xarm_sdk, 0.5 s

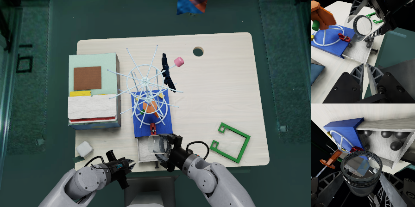R 245 -50 105, 51 70 -49, -82 24 -52, 69. L 176 49 92, 25 -57 -78, -91 -42 2, 7. Camera 149 -38 1163, 23 -1 -97, -5 -100 0
right.set_servo_cartesian([244.9, -49.9, 105.5, -133.3, 44.4, -69.5])
right.set_gripper_position(753)
left.set_servo_cartesian([176.0, 48.8, 91.6, 178.7, -38.8, -64.3])
left.set_gripper_position(74)

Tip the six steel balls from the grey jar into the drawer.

right.set_servo_cartesian([246.6, -83.0, 96.3, -129.9, 39.3, -66.9])
right.set_gripper_position(311)
left.set_servo_cartesian([173.6, 37.5, 86.5, 178.5, -37.5, -64.5])
left.set_gripper_position(69)
